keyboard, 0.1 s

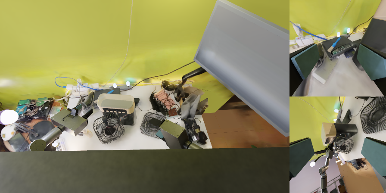R 46 582 202, -65 47 60, 35 88 -31, 82. L -343 697 352, 42 36 84, 90 -2 -44, 70. Base. Camera 836, -1 85 53, 100 1 0

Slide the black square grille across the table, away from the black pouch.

L> d1 r11 s21 q2 l3
